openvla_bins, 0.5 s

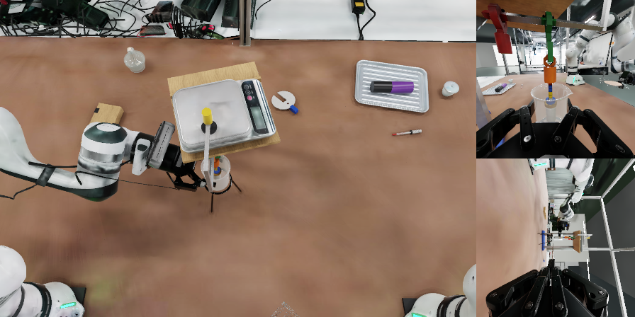R 112 485 738, -34 -86 39, -3 -40 -92, 2. L -54 36 893, 96 28 0, -26 88 -40, 68. Camera 1023, -1 -42 -91

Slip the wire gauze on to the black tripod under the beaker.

122 85 149 127 128 129 1 128 128 128 128 128 128 79
